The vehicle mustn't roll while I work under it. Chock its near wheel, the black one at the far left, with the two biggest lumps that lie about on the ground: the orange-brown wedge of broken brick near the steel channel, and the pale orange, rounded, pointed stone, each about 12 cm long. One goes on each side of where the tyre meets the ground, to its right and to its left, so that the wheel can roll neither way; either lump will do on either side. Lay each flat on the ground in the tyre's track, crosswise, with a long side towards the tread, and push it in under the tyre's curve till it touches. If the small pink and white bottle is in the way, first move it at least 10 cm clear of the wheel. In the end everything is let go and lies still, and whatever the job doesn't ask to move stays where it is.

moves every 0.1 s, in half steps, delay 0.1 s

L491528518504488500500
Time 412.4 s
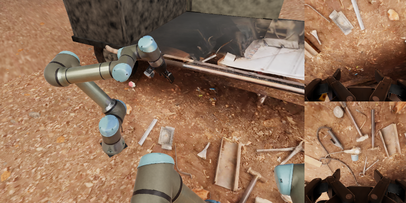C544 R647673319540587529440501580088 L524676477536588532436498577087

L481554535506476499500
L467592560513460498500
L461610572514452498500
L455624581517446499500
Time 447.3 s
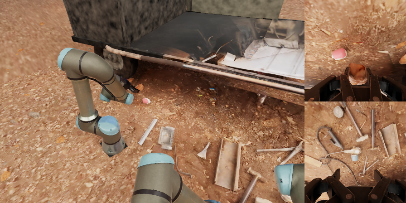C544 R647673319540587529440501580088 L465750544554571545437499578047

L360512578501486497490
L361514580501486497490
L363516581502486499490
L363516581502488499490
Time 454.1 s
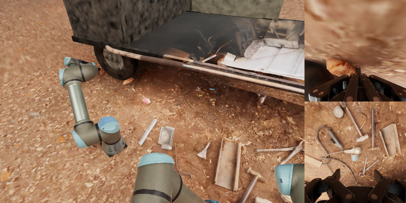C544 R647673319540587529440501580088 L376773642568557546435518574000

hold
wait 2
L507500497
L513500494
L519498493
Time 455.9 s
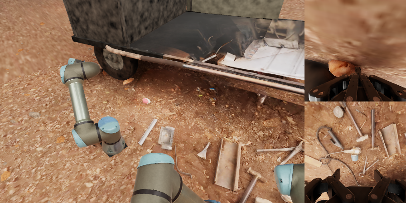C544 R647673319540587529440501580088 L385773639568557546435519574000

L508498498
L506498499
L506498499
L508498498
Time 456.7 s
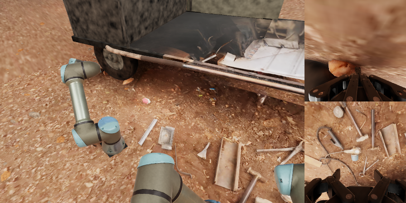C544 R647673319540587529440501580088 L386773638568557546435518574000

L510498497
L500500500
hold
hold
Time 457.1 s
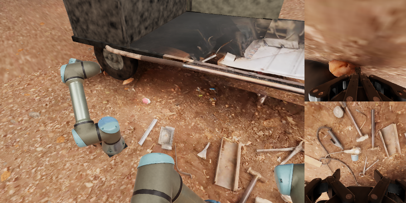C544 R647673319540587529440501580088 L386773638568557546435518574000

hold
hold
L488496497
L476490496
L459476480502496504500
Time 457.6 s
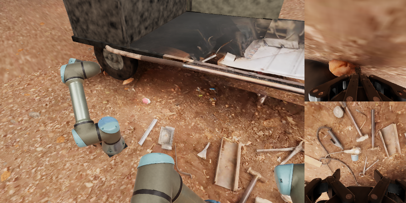C544 R647673319540587529440501580088 L385772638568557545435519574000

L450464464503494505500
L449448431505488511500
L456442412505486515500
L477444396506486517540
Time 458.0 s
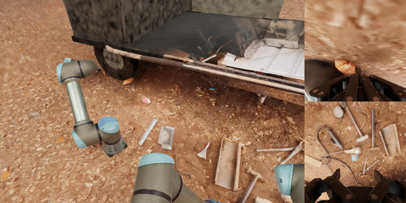C544 R647673319540587529440501580088 L377765627562560551430513570000

L490448396505490515540
L514456396506496513540
L527460398505500511540
L539468406504502509540
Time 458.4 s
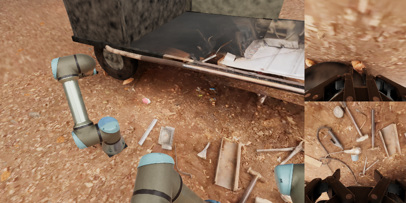C544 R647673319540587529440501580088 L378758608555563555427505568040

L542472411504502509540
L537478429503502507535
L531482443504502505522
L515488471502502504510
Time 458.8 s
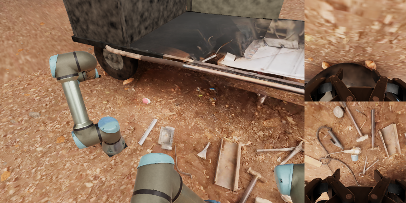C544 R647673319540587529440501580088 L384754594553564555427501569087

L507492488
L500496500
L501496502
L498496501
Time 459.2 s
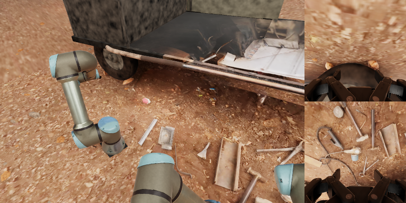C544 R647673319540587529440501580088 L385754592553565555428500569087

L498496501
hold
hold
hold
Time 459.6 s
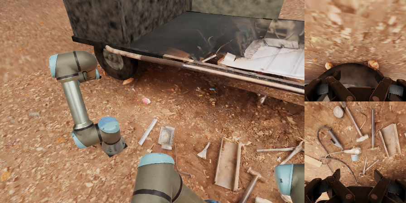C544 R647673319540587529440501580088 L385753592553565555428500569087

hold
hold
hold
hold
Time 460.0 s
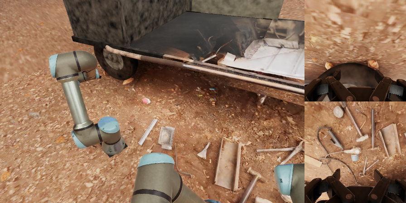C544 R647673319540587529440501580088 L385753592553565555428500569087

hold
hold
hold
hold
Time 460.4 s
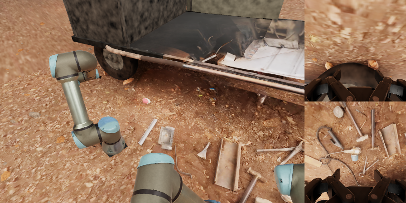C544 R647673319540587529440501580088 L385753592553565555428500569087

done
